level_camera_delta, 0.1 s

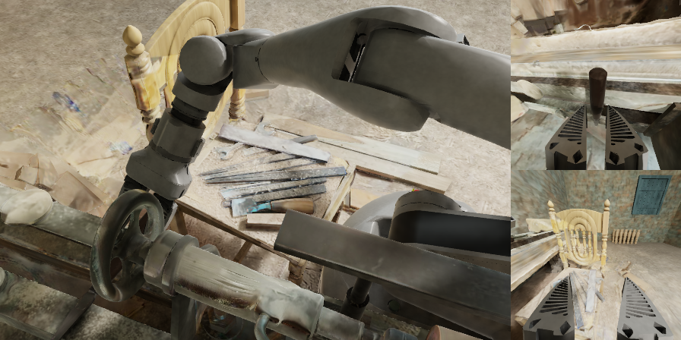R 291 694 860, -86 36 35, 37 -1 93, 119. L -213 673 407, -44 77 -46, 86 22 -46, 47. Camera 981, 0 77 64, 100 0 0

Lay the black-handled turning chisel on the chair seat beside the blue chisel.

L499504501500500500502
